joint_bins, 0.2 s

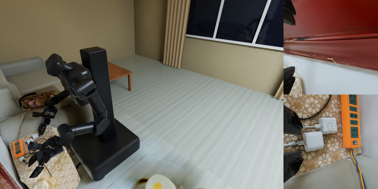R joints 27 -25 6 -122 -45 42 -35, 331 -261 26, 61 -8 -79, -13 -99 0, 34. L joints 9 11 1 -124 10 55 -3, 485 231 140, 80 -11 -59, -13 -99 0, 82. Camera 359 1141 1065, -60 -61 -52, -72 70 0

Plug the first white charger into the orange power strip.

128 128 128 128 128 128 128 167 128 128 128 128 128 128 128 255
